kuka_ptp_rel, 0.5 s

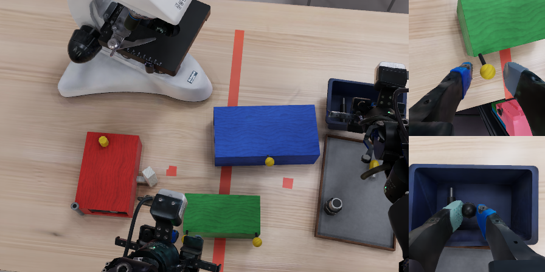R joints 38 28 -44 39 51 -4 -23, 433 -249 58, 64 -3 -77, -4 -100 0, 16. L joints 28 -21 28 115 -20 20 45, 160 54 75, 44 -28 -85, -18 -96 22, 32. Camera 37 13 890, 35 3 -94, 9 -100 0

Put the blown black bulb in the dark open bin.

R: PTP_REL {A1 2.23, A2 -3.62, A3 -0.66, A4 -9.19, A5 -0.74, A6 3.49, A7 4.01}
R: GRIP(3.0)
L: PTP_REL {A1 -0.06, A2 0.02, A3 0.00, A4 0.00, A5 0.07, A6 -0.04, A7 0.00}
